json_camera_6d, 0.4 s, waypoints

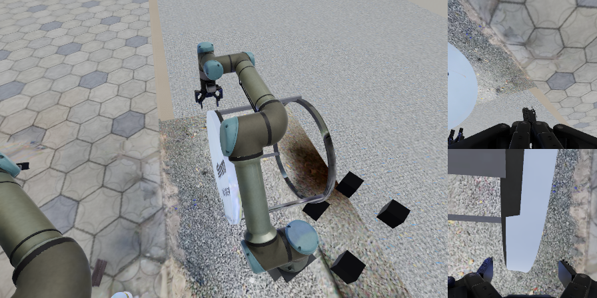R -78 -231 1206, 0 70 72, -96 20 -19, 81. L -658 56 736, 21 -9 97, -96 -22 19, 1. Camera 1321, 0 -63 -77
{"right": {"position": [-0.078, -0.231, 1.206], "rotation": [0.282, 0.688, -0.669, -0.959, 0.205, -0.194], "gripper": 0.081}, "left": {"position": [-0.658, 0.056, 0.736], "rotation": [-0.203, 0.971, 0.129, -0.957, -0.225, 0.185], "gripper": 0.001}}

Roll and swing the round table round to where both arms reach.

{"right": {"position": [-0.071, -0.212, 1.199], "rotation": [0.282, 0.676, -0.681, -0.959, 0.204, -0.195], "gripper": 0.080}, "left": {"position": [-0.658, 0.056, 0.736], "rotation": [-0.202, 0.971, 0.129, -0.957, -0.224, 0.185], "gripper": 0.000}}
